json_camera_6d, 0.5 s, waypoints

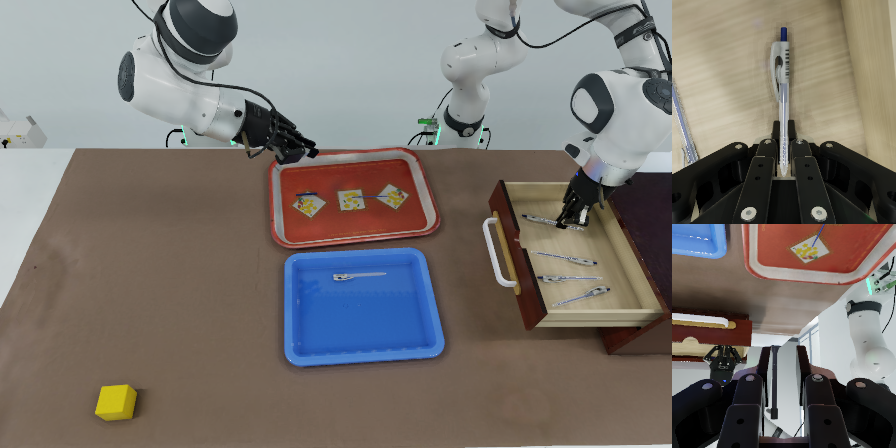R -51 -149 827, 74 20 64, -28 -78 56, 20. L 508 -4 937, -3 59 81, 29 -77 57, 9. Camera 875, 2 -59 -81
{"right": {"position": [-0.051, -0.149, 0.827], "rotation": [-0.609, 0.593, 0.526, -0.277, -0.781, 0.560], "gripper": 0.020}, "left": {"position": [0.508, -0.004, 0.937], "rotation": [-0.956, -0.250, 0.150, 0.291, -0.771, 0.567], "gripper": 0.009}}

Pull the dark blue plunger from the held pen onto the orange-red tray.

{"right": {"position": [0.103, -0.168, 0.824], "rotation": [-0.607, 0.596, 0.525, -0.281, -0.779, 0.560], "gripper": 0.020}, "left": {"position": [0.478, -0.085, 0.834], "rotation": [-0.991, -0.101, -0.085, 0.031, -0.806, 0.590], "gripper": 0.000}}
